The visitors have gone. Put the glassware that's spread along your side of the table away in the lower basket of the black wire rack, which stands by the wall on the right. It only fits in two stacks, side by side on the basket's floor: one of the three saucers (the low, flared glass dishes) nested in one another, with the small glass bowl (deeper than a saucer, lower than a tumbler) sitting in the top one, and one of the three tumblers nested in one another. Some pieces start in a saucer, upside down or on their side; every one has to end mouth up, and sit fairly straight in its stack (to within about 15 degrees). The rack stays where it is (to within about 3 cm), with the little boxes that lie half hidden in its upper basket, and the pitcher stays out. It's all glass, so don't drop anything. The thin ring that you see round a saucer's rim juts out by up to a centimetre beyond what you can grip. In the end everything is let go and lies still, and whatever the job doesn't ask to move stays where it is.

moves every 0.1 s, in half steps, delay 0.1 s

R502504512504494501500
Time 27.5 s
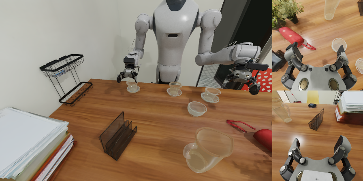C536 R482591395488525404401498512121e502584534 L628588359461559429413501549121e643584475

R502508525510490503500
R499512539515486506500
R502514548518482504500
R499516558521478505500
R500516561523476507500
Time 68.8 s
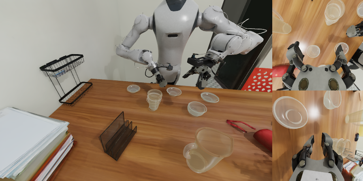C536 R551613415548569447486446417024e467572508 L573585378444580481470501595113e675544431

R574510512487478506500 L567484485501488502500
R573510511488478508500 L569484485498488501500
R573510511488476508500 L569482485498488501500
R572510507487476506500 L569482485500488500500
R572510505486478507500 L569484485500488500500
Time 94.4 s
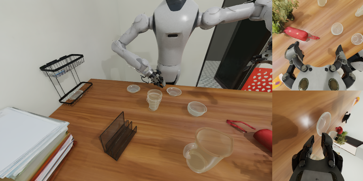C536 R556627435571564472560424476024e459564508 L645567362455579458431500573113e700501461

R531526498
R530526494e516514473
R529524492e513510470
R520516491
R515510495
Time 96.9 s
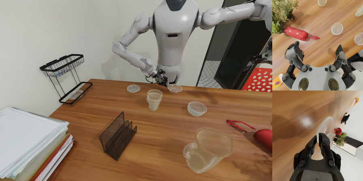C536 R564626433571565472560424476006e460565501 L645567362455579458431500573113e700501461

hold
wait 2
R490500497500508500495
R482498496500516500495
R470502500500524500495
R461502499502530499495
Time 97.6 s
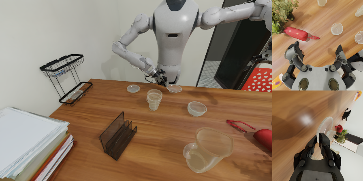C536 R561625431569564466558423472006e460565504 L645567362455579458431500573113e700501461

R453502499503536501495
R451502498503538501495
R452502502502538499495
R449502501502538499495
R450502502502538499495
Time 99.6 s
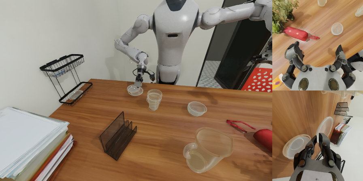C536 R498620425479564426483423438006e462562530 L645567362455579458431500573113e700501461

R427494502501522502495
R427496504501520502495
R424494505501520502495
R424494505501518502495
R424494505501518502495
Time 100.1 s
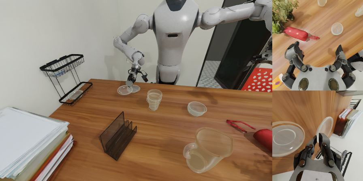C536 R480618425465564432471423443006e459559531 L645567362455579458431500573113e700501461

R424494505501518502495
R424494505501516504495
R424496505501516504495
R424498507501516502495
R422496508501514502495
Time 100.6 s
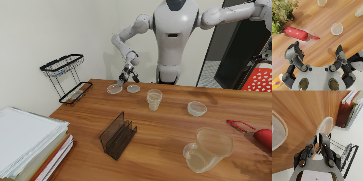C536 R462617426455564438462423448006e455553531 L645567362455579458431500573113e700501461

R422498506503514501495
R422498506501514502495e496486506
R424498505501512502495e496488508
R425502509503512501495
R423502510501512504495
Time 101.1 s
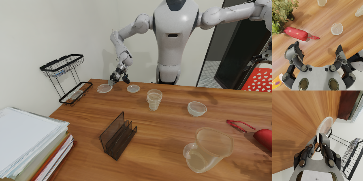C536 R445616427448564443456423453006e453548532 L645567362455579458431500573113e700501461

R423502510501512502495
R423506510503512501495
R422504508501510502495
R424504507501510502495
R421502510501510502495
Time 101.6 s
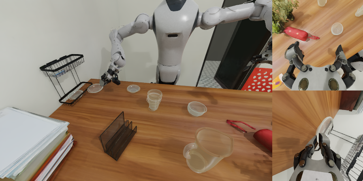C536 R424617428442564449452423458006e451545532 L645567362455579458431500573113e700501461

R422504508501508502495
R422504508501508502495
R424506507501508502495
R423504503501506502495
R423510503
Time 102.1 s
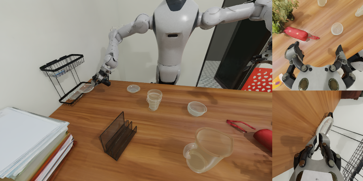C536 R406618430439564453450423461006e450544530 L645567362455579458431500573113e700501461

R425514505
R431514507
R441514506
R455510505
R466512505
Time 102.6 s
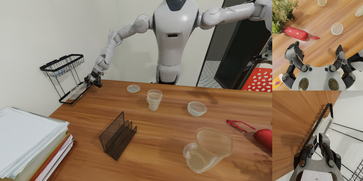C536 R389621430438564454449423461006e450546527 L645567362455579458431500573113e700501461

R472514505500498500495
R477516508
R481514507
R487512505
R489512506503498501495
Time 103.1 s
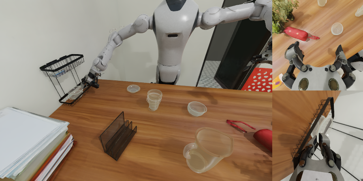C536 R383623431439564453450423461006e451548525 L645567362455579458431500573113e700501461

R489512506
R487512506502498499495
R489512504
R491508505
R499506503
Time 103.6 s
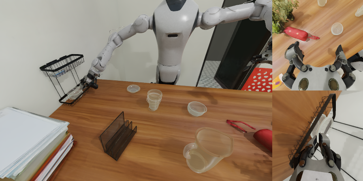C536 R380625432439564453450423460006e451549524 L645567362455579458431500573113e700501461

R501504502
R501504502
R499504504
R499504504
R501504502
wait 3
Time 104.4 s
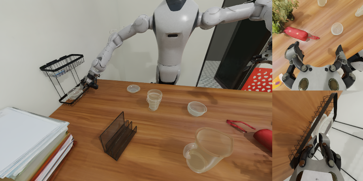C536 R380626432439564453450423460006e451550524 L645567362455579458431500573113e700501461

R498504501
R496510501
R496514501
R497514499
R499510498
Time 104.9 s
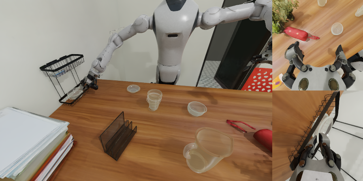C536 R380628432439564453450423459006e452551524 L645567362455579458431500573113e700501461

R499508498
R499510498
R500512500
R504516501
R500500500500500500495
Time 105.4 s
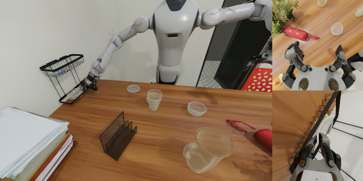C536 R379629432439563453451422460006e452552523 L645567362455579458431500573113e700501461

R500500500
hold
hold
hold
hold
R499498498500500500514
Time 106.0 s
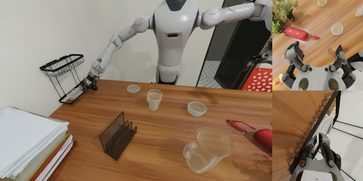C536 R378629432439563453451423460006e452552522 L645567362455579458431500573113e700501461

R497494497500500500508
R497496497500500500505
hold
R509492507
R518484515
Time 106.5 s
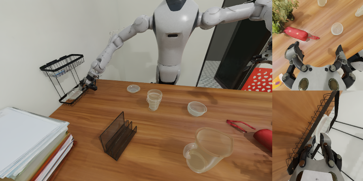C536 R378628431439563453451422460014e452551523 L645567362455579458431500573113e700501461

R524474521
R530468526
R536464530
R541462532
R552470533503494501511
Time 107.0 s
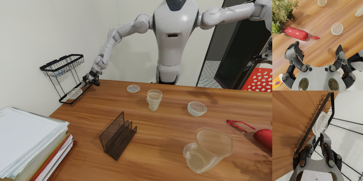C536 R385620437438563452450422462014e449541530 L645567362455579458431500573113e700501461

R562480532504492501511
R570500531506490498507
R572510526501488497500
R574514523499488498500
R575512521501488497500
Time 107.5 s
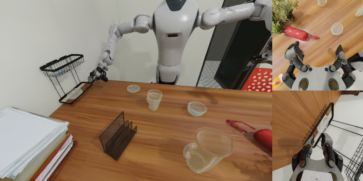C536 R401616442442563448455422457024e451535540 L645567362455579458431500573113e700501461

R574510519501488497500
R572510518500488500500
R572510519500488500500
R574512519501486497500
R572512519501486497500
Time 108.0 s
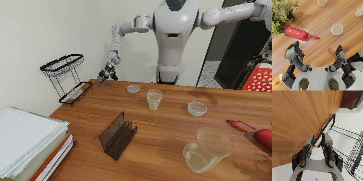C536 R419619446449563441460422451024e456535548 L645567362455579458431500573113e700501461

R572508518499488498500
R574510519501488497500
R575512521501488497500
R574512519501488497500
R574512519501486497500
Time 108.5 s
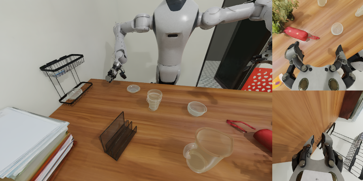C536 R437620449457563435466422447024e460534553 L645567362455579458431500573113e700501461

R574510519502486499500
R575512521502488499500e517502518
R574510519501488497500e517504518
R572510518501488496500
R574508517501488497500
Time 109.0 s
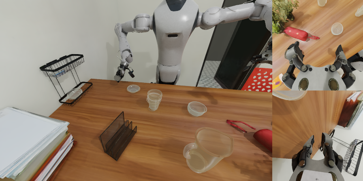C536 R456622453465563431473423443024e462533556 L645567362455579458431500573113e700501461

R574510519502486499500
R575510516499486498500
R574510517501488497500e511510509
R575508514501486497500e511512509
R568506513499488498500
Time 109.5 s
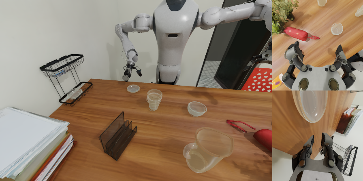C536 R474624457474564427480423439024e463534557 L645567362455579458431500573113e700501461

R542504511499494498500
R536504507499496498500
R538502506500494500500
R539504508501494497500
R527502505499496498500
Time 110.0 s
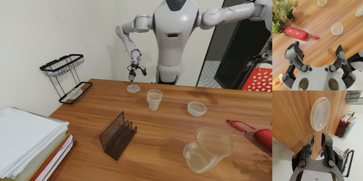C536 R486626459480564426484423438024e465536558 L645567362455579458431500573113e700501461

R522502503500496500500
R518502504
R516500503500498500500
R516500503500496500500
R515500501
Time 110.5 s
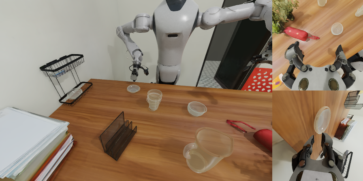C536 R491626460483564425486423437024e466537558 L645567362455579458431500573113e700501461

R516500503
R513500502499498498500
R509500501
hold
hold
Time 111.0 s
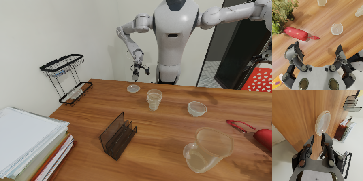C536 R494626461484564425487423437024e466538559 L645567362455579458431500573113e700501461

hold
R500508494
R500516487
R496524476
R494526470
R491522469
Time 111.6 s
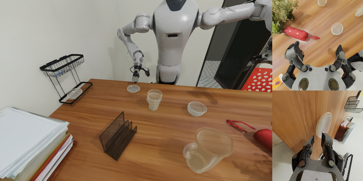C536 R494630458485565425487424437024e467542558 L645567362455579458431500573113e700501461

R493520473
R495516479
R497512484
R499506492500502500476
R499502498500500500476
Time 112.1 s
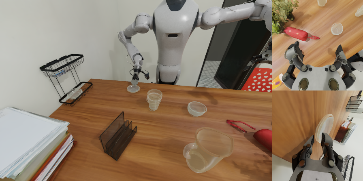C536 R492634453484564425487423437018e469548556 L645567362455579458431500573113e700501461

R500500500500500500488
R498502501500500500494
R498502501500500500494
R498502501500500500494
R498492501
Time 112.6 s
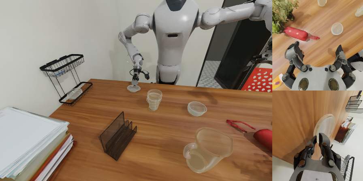C536 R493634452485564425487423437007e469548556 L645567362455579458431500573113e700501461

R498484501
R502472499
R501466497
R501464497
R501464497
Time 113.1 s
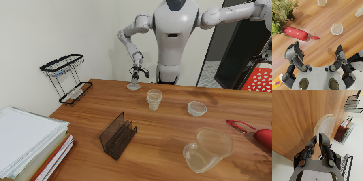C536 R492629453484564425487423437007e468545556 L645567362455579458431500573113e700501461

R502478499
R502492499
hold
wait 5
R485496494500504500494
R471494491502510499494
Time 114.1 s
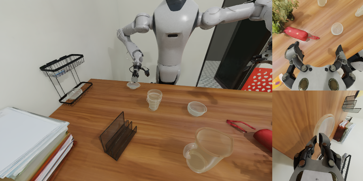C536 R492626452484564425487423437007e466543557 L645567362455579458431500573113e700501461

R456492488502512499494
R448492484499514498494
R438492481500516500494
R432492481502520499494
R426488477502520499494
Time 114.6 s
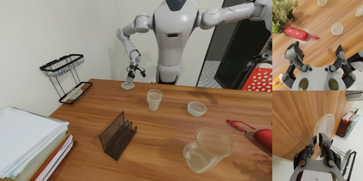C536 R480624449476566429477425438007e466543556 L645567362455579458431500573113e700501461

R426488475500520500494
R426488475500520500494
R426488477499520498494
R426486477499520498494
R427488479500520500494
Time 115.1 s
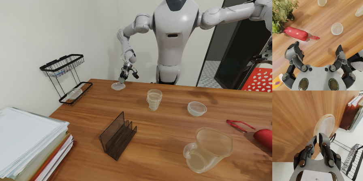C536 R462622444466568435465427442007e466546554 L645567362455579458431500573113e700501461

R426488477500520500494
R426488475502520499494
R426486475500522500494
R426484475497520499494
R426486475499520498494
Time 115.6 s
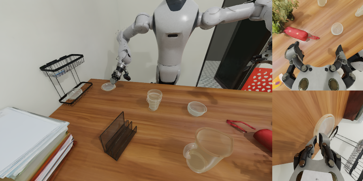C536 R444620440456570444454428448007e465551550 L645567362455579458431500573113e700501461

R424486477502520499494
R428484474500520500494
R428486474500520500494
R428488474499520498494
R428488476499520498494
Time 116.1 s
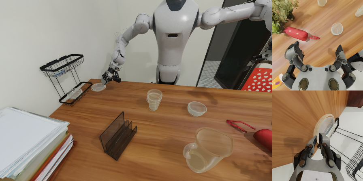C536 R428618435448571453444430455007e463556542 L645567362455579458431500573113e700501461

R427488479502518499494
R427490479502516499495
R425492479499514498495e492514458
R426496483499512498495e493512460
R428502489499510498494
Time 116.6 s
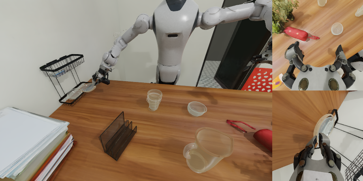C536 R408616431442573463437431464007e460560531 L645567362455579458431500573113e700501461

R428506493500508500495
R429506497
R438506498
R454506501
R463506502500498500495
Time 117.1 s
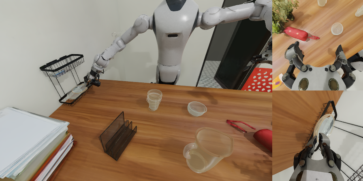C536 R392618429441573465435432467006e457559524 L645567362455579458431500573113e700501461

R467508503
R470506506
R478506503
R482504502500498500495
R484504503
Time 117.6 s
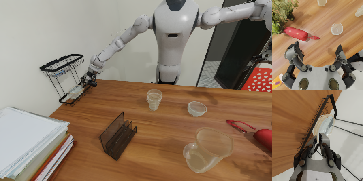C536 R385620430442573464435432466006e456558522 L645567362455579458431500573113e700501461

R484504503501498502495
R486504503
R486504503500498500495
R488502502
R494500502
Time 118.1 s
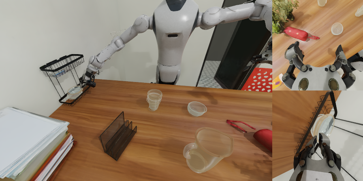C536 R382621431442573463436431465006e455557522 L645567362455579458431500573113e700501461

hold
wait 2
R498504501
R496510499
R496514501
R498516501
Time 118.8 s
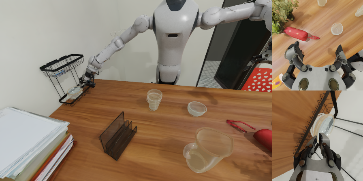C536 R381622431442573463436431465006e455557522 L645567362455579458431500573113e700501461

R498512501
R500510500
R500510500
R502514499
R500514500
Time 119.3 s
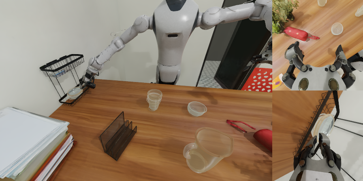C536 R380624431442573463436431465006e455558521 L645567362455579458431500573113e700501461

R503516501
R500500500
R500500500500500500495
hold
hold
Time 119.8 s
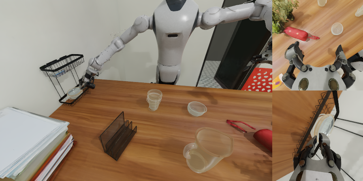C536 R380625431442572463437431465006e456558520 L645567362455579458431500573113e700501461

R503504501
R503504501
hold
hold
hold
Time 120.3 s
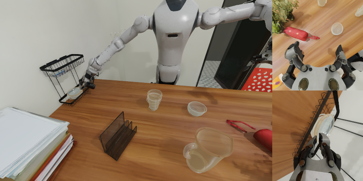C536 R380625431442572463437431466006e456558520 L645567362455579458431500573113e700501461

hold
R497498499500500500514
R495496498500500500508
R495496498500500500505
R497496499
R506488504
R514478510
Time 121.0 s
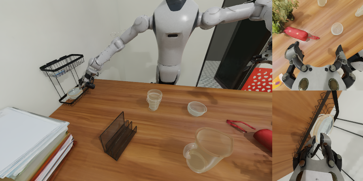C536 R380624431442572462437431466014e456558521 L645567362455579458431500573113e700501461

R522468516
R526464521
R531458523
R534454526
R546458516499498498540
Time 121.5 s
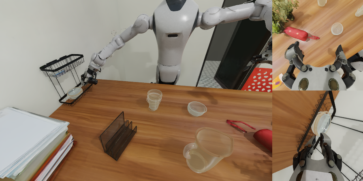C536 R386616435442572462436431466014e456555529 L645567362455579458431500573113e700501461

R555464506499496496540
R561478487495494493540
R564490476494494489540
R565496469494494489540
R564494465494494489540
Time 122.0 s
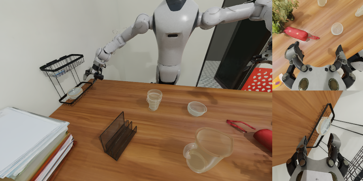C536 R399610434446574459434433465073e457554534 L645567362455579458431500573113e700501461

R566494464494494489532
R564492465494494489518
R566492464494494489506
R565492463492494490500
R566494464492494490500
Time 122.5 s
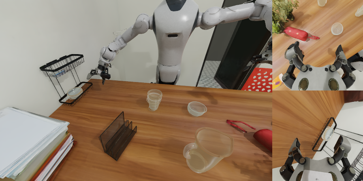C536 R417608425456576452430438465120e459558533 L645567362455579458431500573113e700501461

R567496468494494489500
R569496472494492487500
R569496474492492488500
R570498476494494489500
R573500479494494489500
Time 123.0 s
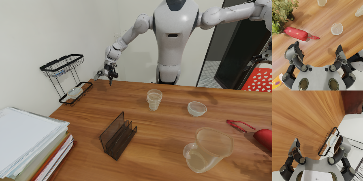C536 R434608418467577446426443464120e461562531 L645567362455579458431500573113e700501461

R572500481492492488500
R573502485494492487500
R573506492495494487500
R575506491494494487500
R575508495494494489500
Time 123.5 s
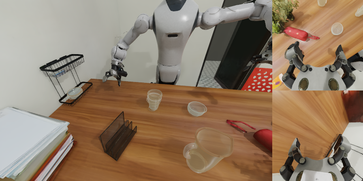C536 R452608414478577440422449463120e465566531 L645567362455579458431500573113e700501461

R576510499494494489500
R575510502494492487500
R575512504495492487500
R572512507496494489500
R574512506494494489500
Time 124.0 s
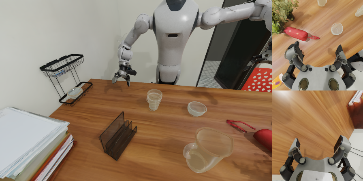C536 R471610414489575435420454461120e470569533 L645567362455579458431500573113e700501461

R573514511494494489500
R574514512496494489500
R574514512496492489500
R573514511495492487500
R574516512495494487500
